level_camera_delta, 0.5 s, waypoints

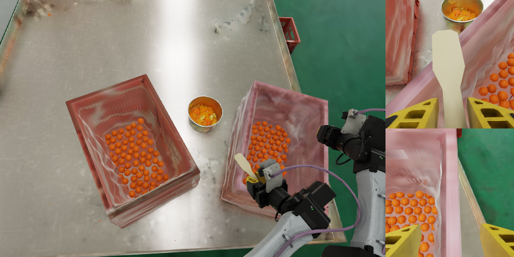R 543 665 329, 18 72 67, 97 0 -26, 53. L 261 692 177, -36 62 70, 89 2 45, 25. Camera 941, 9 89 44, 100 -10 0

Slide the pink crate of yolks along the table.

R500500500500499501499 L480460520501500500496
